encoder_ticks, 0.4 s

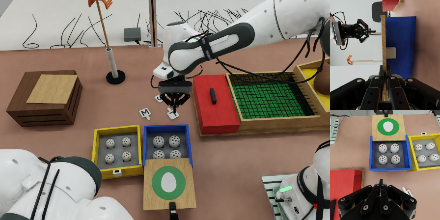R joints 10 29 40 -108 -4 118 -125, 347 -67 141, -33 2 -94, 7 100 -1, 0. L joints -96 63 -30 -89 83 58 -64, -26 -26 88, 100 -1 -2, -2 3 -100, 6. Camera -195 7 869, 60 -4 -80, -7 -100 0
2167,2380,2507,825,2006,3394,624,0,950,2765,1705,1039,2997,2710,1323,6

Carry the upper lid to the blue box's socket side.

2162,2424,2519,868,1995,3363,612,0,961,2733,1711,992,2999,2735,1310,0
